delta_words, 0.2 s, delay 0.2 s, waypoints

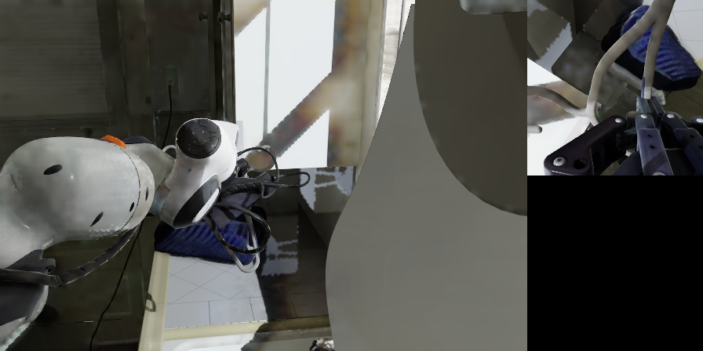R -83 341 991, 5 53 85, -82 51 -27, 6. Camera 693, 0 30 95, 100 0 0

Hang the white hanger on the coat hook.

R right 24 up 95 away 2 tipaway 9 ccw 6 tipright 9 close 6
